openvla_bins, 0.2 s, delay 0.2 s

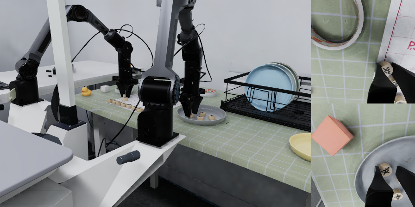R 134 32 1046, 1 95 30, 71 -22 67, 38. L -140 -42 1300, 0 95 30, 80 18 -57, 24. Camera 372, 0 -95 -30

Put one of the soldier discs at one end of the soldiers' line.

128 128 128 128 129 128 40 128 128 128 128 128 128 96
